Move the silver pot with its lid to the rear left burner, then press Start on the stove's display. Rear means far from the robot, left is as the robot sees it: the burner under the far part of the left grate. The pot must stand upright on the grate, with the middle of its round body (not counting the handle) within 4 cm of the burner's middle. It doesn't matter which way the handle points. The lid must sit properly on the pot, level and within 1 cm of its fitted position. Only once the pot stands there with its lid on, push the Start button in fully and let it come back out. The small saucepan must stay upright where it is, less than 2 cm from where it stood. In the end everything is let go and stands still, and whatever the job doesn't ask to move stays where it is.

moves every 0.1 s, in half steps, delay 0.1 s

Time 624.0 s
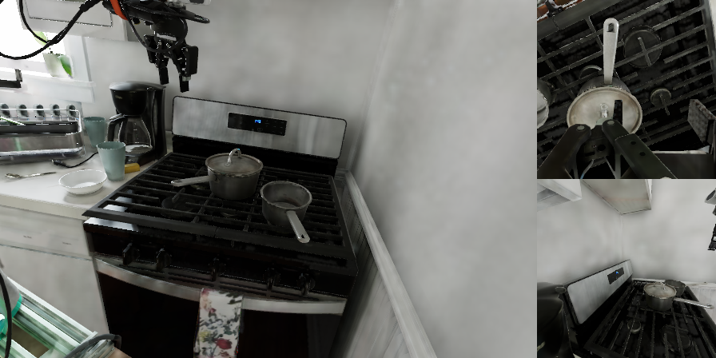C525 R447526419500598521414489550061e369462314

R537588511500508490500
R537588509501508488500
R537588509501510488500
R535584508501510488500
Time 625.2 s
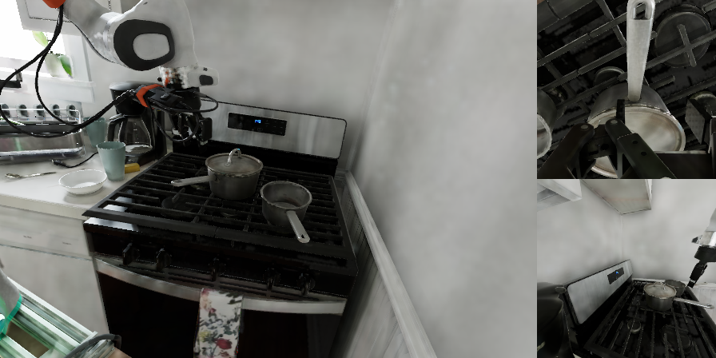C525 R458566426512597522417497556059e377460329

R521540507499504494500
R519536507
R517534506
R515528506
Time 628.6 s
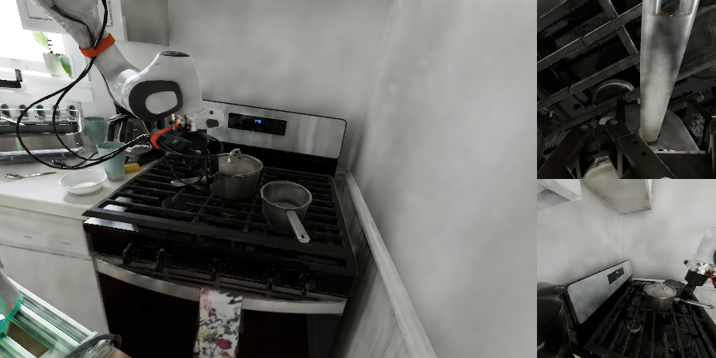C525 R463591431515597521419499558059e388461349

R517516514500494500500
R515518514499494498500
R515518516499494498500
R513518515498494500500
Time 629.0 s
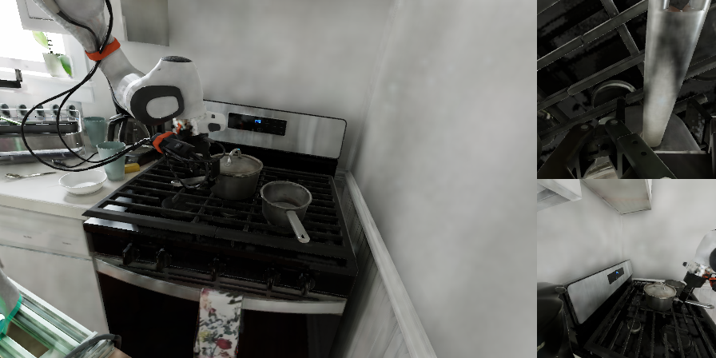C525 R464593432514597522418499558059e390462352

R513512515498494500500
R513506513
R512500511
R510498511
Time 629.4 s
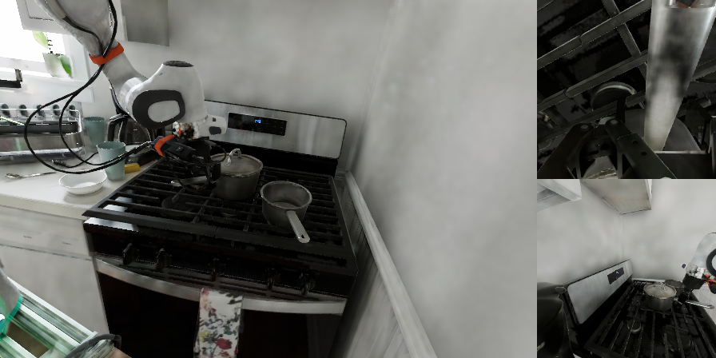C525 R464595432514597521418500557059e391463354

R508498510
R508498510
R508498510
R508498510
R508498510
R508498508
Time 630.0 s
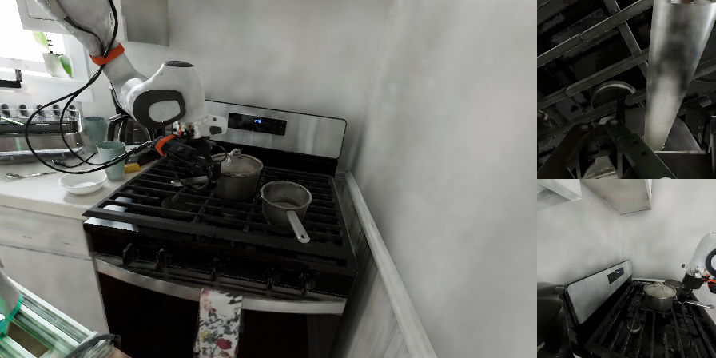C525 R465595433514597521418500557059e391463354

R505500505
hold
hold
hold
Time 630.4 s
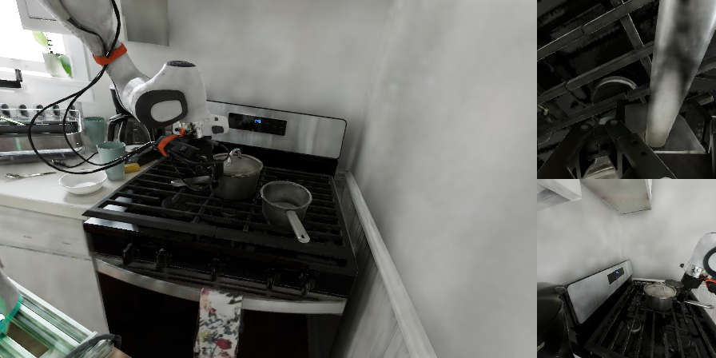C525 R466595433515597521417500556059e391463355

hold
hold
R496500499500500502460
R496500499500500502460
R496500499500500502460
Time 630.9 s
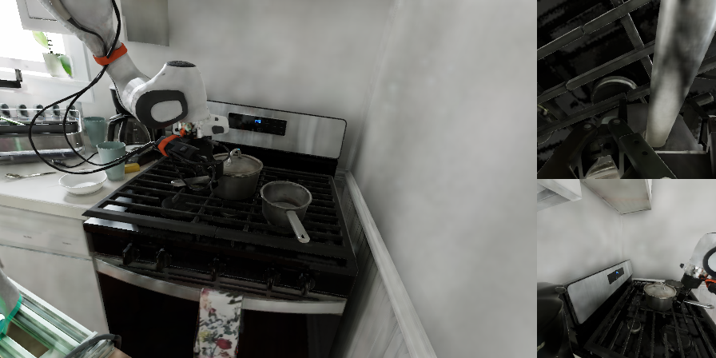C525 R466595433515597522417500556050e391463355

R496500499500500502460
R496500499500500502465
R496500499500500502476
R496500499500500502477
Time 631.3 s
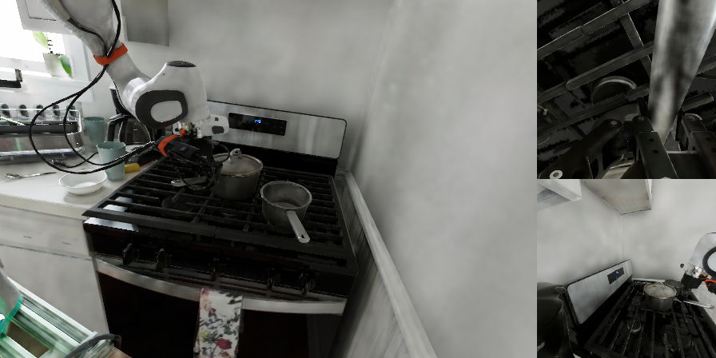C525 R466595433515597522417500556023e391463355

R496500499500500502477
R498500500500500502477
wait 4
R496478501501500504490
R493458503504500507490
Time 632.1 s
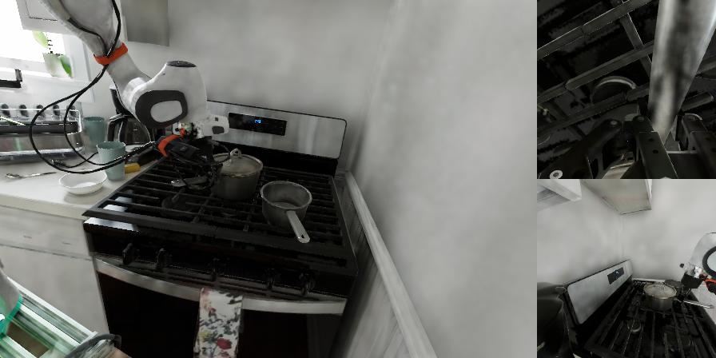C525 R466595434514597522417500556023e391463355

R477446517506502510490
R463438528508506508490
R444442546507510504490
R430450562508516500490
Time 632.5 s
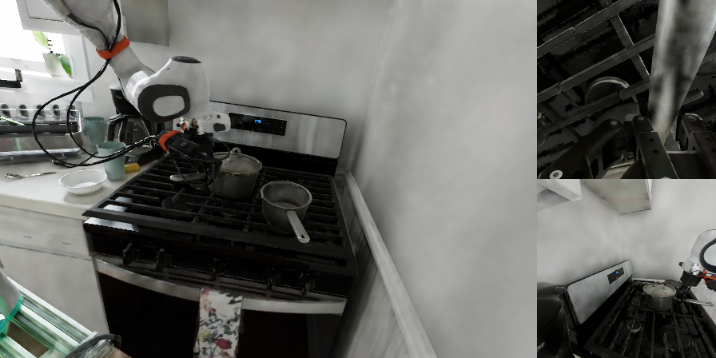C525 R464593435510597522418495557023e391463354

R442458552507512497490
R440466554505512495490
R440468554503514495490
R457470541503512495490
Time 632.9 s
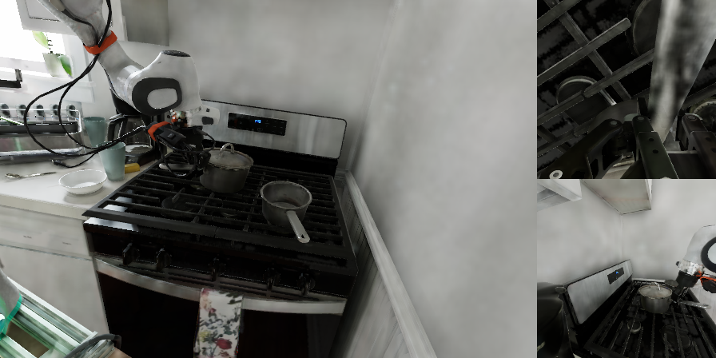C525 R454591443509597522422493563023e388462354

R452470548504514493490
R446472555504516493490
R459472544504514493490
R453474553506514493490
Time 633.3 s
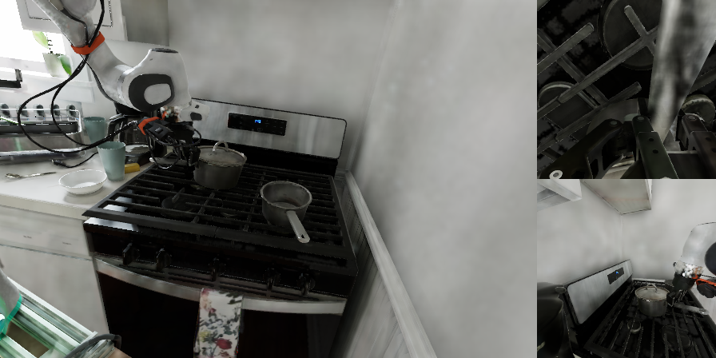C525 R446590449510597521427493568023e387462355

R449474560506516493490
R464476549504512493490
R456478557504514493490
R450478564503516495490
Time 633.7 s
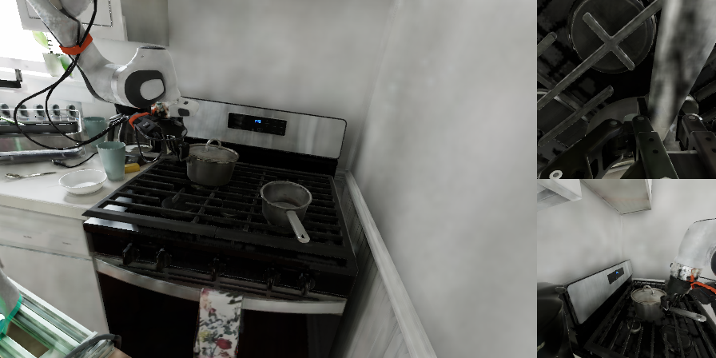C525 R438589456512597521431493572023e386462356

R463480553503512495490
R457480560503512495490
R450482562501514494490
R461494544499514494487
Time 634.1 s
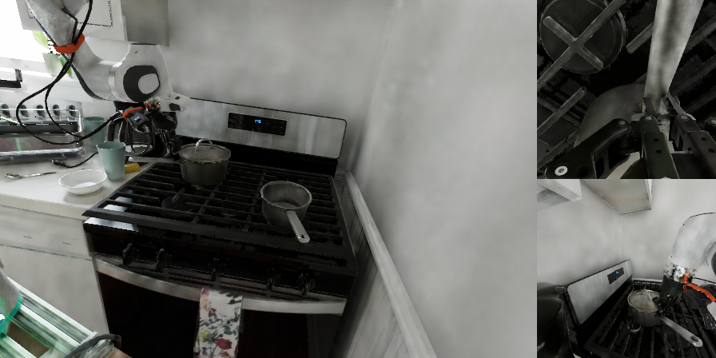C525 R430587465514597521437492577003e385463359

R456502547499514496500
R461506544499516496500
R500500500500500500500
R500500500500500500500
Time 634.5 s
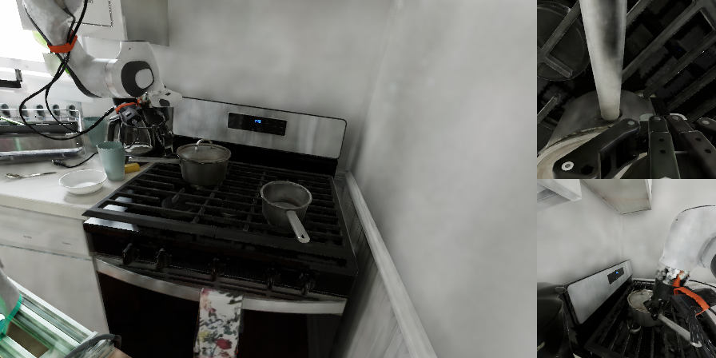C525 R423587470514597521440492580000e384463361

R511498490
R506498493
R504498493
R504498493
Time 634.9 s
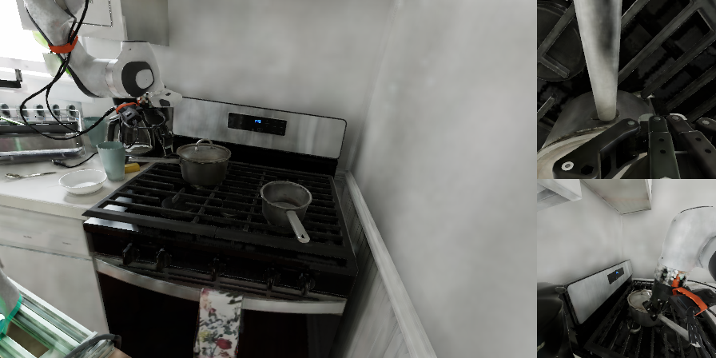C525 R423587471514597521440492580000e384464362

R501476488496502493540
R498456481491506488540
R501448463491506486540
R502444447493506486540
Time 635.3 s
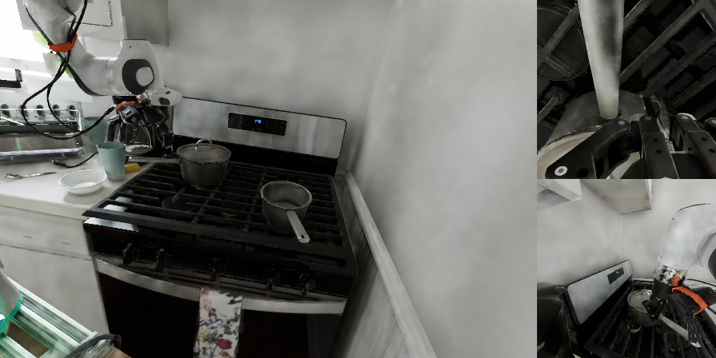C525 R423585470515597518440495580018e384463361

R508460430496506489537
R512476416498504491527
R516508422500504492517
R522534431499504494507
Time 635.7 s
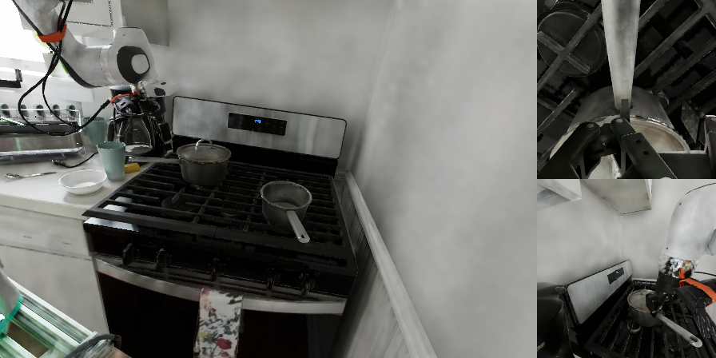C525 R424580464518597515441498581056e382462355

R521548454501502494500
R521552474503502495500
R517548490506500493500
R515536495506502493500
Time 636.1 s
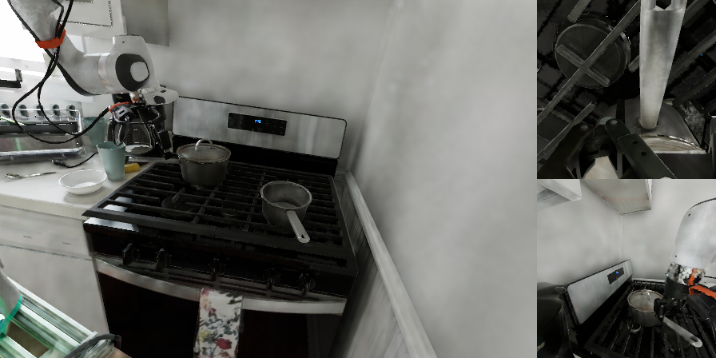C525 R426586458519597513442500581059e382461354

R515532499505502495500
R513526499505502495500
R515524499505502495500
R515524499505502495500
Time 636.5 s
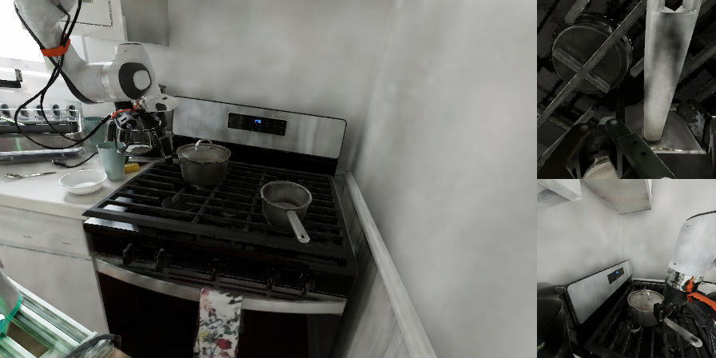C525 R426590458519597513442500581059e383462357

R514524501506500493500
R514522501506500493500
R514520501506500493500
R513514499505502495500
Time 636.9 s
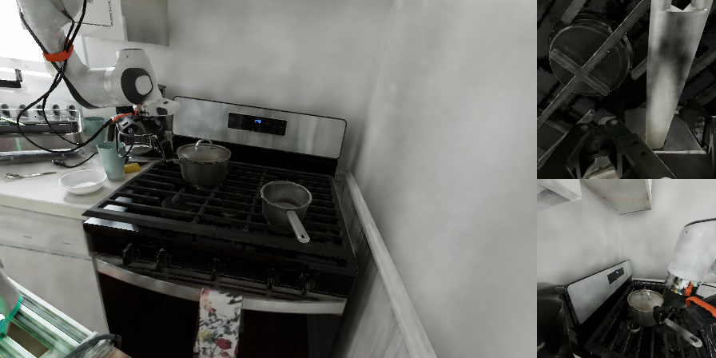C525 R427593459519597513442501581059e384463360

R513510499505502495500
R511504498505502495500
R510502500505502495500
R510502500505502495500
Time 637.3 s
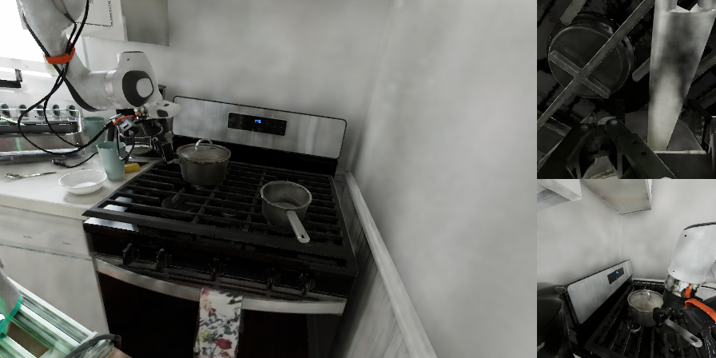C525 R427595459519597513442501581059e385463361

R510502500505500495500
R510502500505500495500
R510502500505500495500
R510502500505500495500
R510502500505500495500
R509502498505502495500
R503502495
R499502494
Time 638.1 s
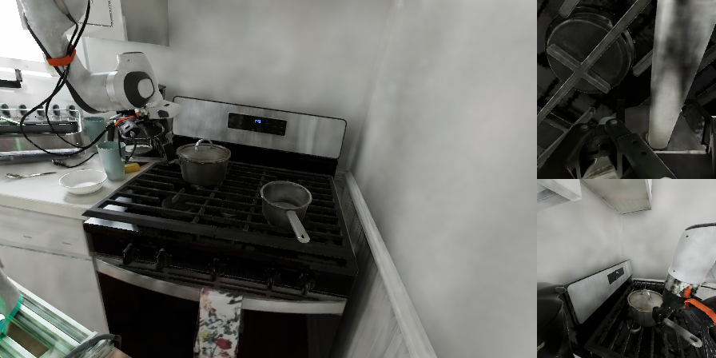C525 R429595459521597515442500581059e385464361

R497500495
R497500495
R497500495
R497500495
R497500495
R497500495
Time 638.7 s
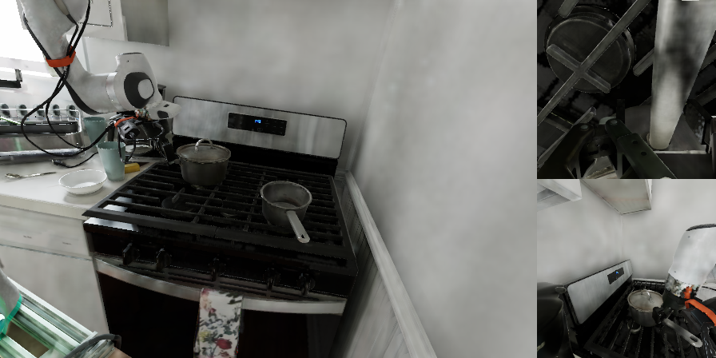C525 R429595459521596515442500582059e385464361

R497498495
R499498496
R499496498
R500496498
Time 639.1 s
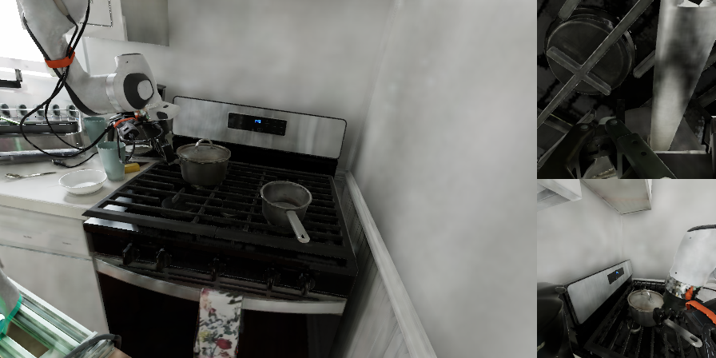C525 R428595459522596515442500582059e385464361

R500496498
R500496498
R498500501500500500487
R495506503500500500487
R492510506500500500490
R492512506
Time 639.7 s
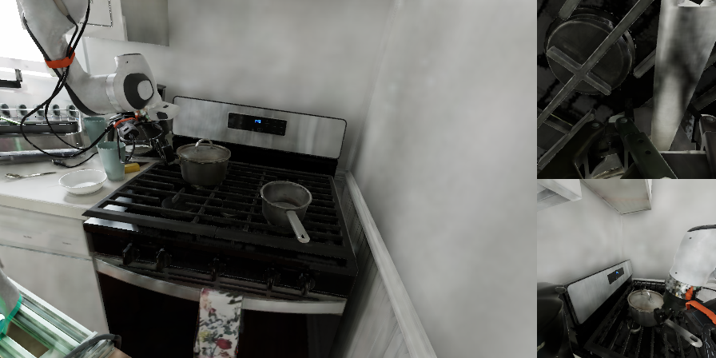C525 R429596459522596515442500582046e385464361

R494510507
R494508507
R495506505
R495504505
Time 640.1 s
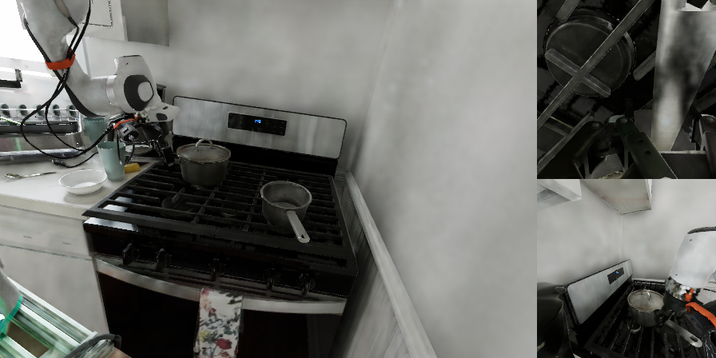C525 R428597459522596515443500582046e385464362

R495502505
R495502505
R495502505
R495502505
R495502505
R495502505
R497502505
R497502505
R499502504
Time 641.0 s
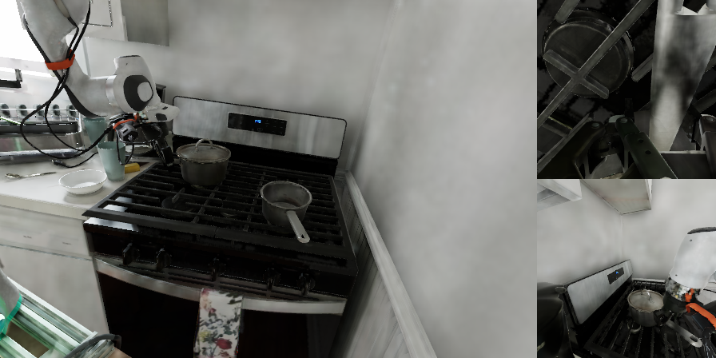C525 R428597459522596515442500582046e385464362

R501500504
R501500504
R501500504
R501500504
R501500504
R501500504
R501500504
R501500504
R501498504
R503498505
R503498503
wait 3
R502500500498500500460
R502500500498500500460
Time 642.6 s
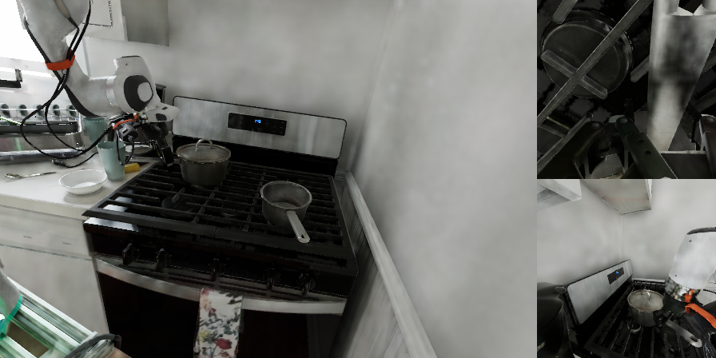C525 R428597460522596516442500582044e385464362

R502500500498500500460
R500500500498500500468
R500500500498500500477
R500500500498500500477
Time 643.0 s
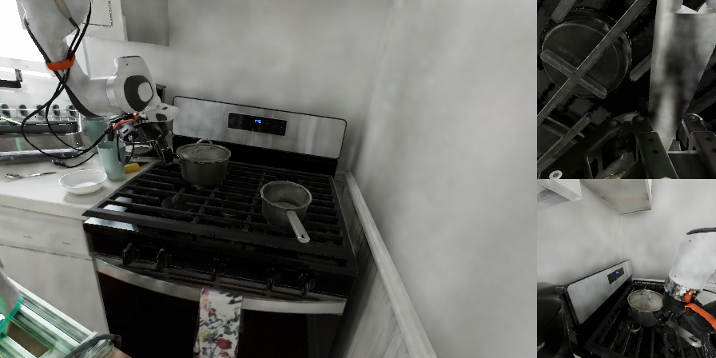C525 R428597460522596516442500582023e385464362

R500500500498500500476
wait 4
R500486500501500502490
R500474498505498505490
R500460498507498506490
R500448500510498509490
R500450498511498507490
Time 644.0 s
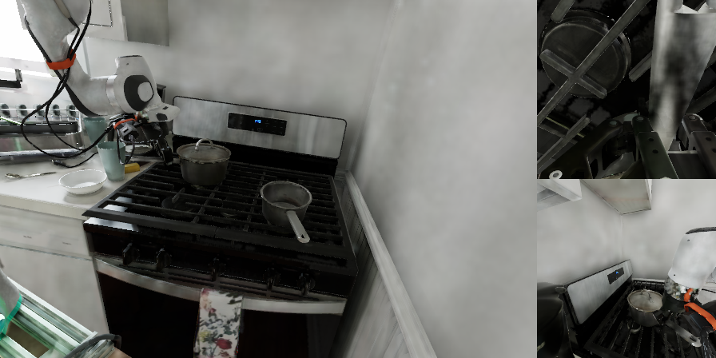C525 R428597460521597516443499582023e385464362

R500452498509498504490
R499458496507498504490
R497464495507498504490
R497466495507498504490
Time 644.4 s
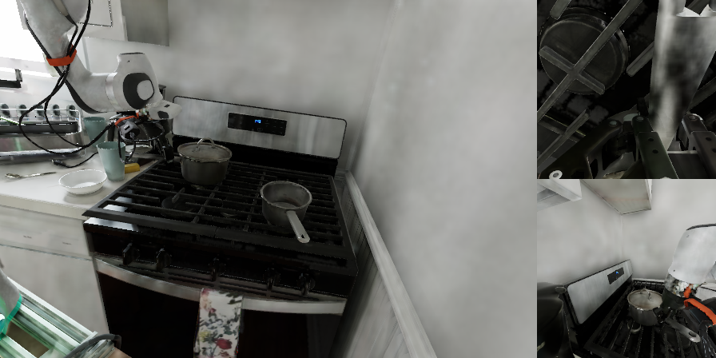C525 R428595460519597517443497582023e385464361

R497466493506498501490
R497466493506498501490
R497468493506498501490
R491462504506498501490
R487460513506498501490
R479458528506498501490
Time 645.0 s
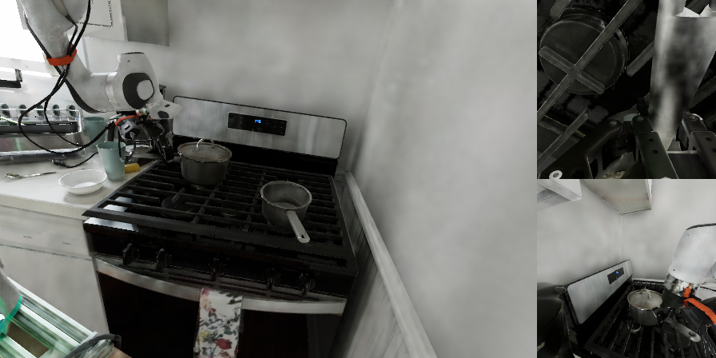C525 R428594461519597517443497582023e385464361

R471458543508498502490
R465462553508498502490
R463468559508500502490
R465480560506500501490
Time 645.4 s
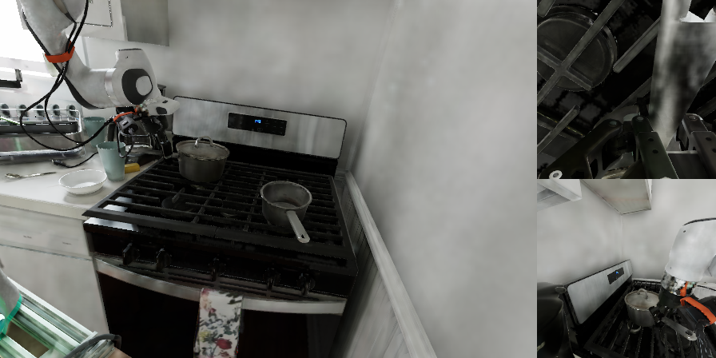C525 R424592465519597518442496582024e384464362

R470488559
R479492546502500500490
R488500534
R494506525499498498490
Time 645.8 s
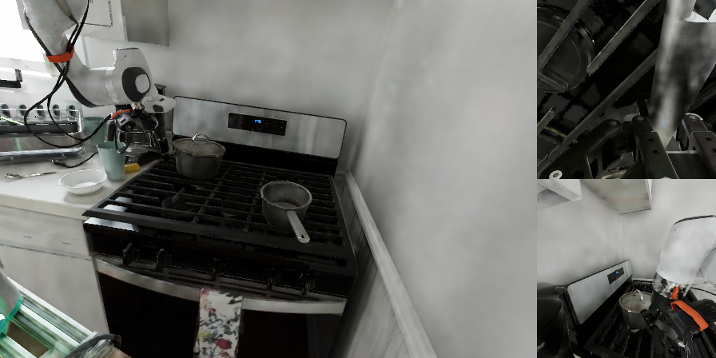C525 R420593471519597518443496582024e384465365

R500508518
R501504515
R503502513500500498490
R504504511
